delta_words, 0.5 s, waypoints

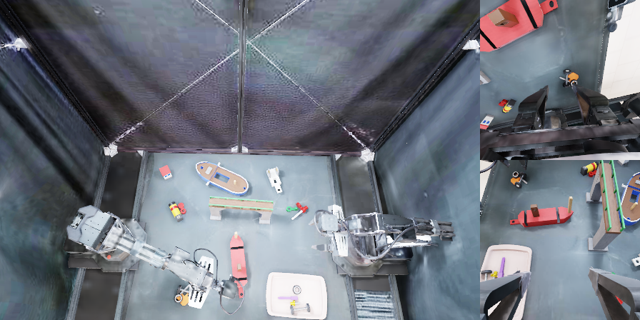R 254 992 219, -66 76 2, 2 -1 100, 65. L -124 1128 82, -8 100 -2, -22 -4 -97, 52. Camera 1251, 1 90 44, 100 -1 0

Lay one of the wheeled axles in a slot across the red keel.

R right 0 tipaway 0 L left 9 down 73 near 32 tipaway 4 cw 2 tipleft 10 open 1
